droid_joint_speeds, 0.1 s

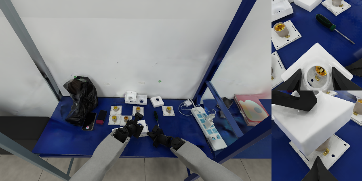R joints -17 -28 52 68 -24 6 21, 567 -18 19, 51 76 -41, 83 -55 2, 0. L joints 7 22 -33 -88 18 31 7, 587 41 93, 64 -46 -62, -58 -82 1, 46. Torso joints -170. Base. Camera 158 62 870, 69 1 -73, 2 -100 1

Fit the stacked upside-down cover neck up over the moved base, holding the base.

[0.00, 0.00, 0.00, 0.00, -0.01, -0.03, 0.01, 1.00, 0.02, -0.05, -0.01, 0.11, 0.00, -0.12, 0.03, 1.00, 0.000, 0.000, 0.000, 0.00]
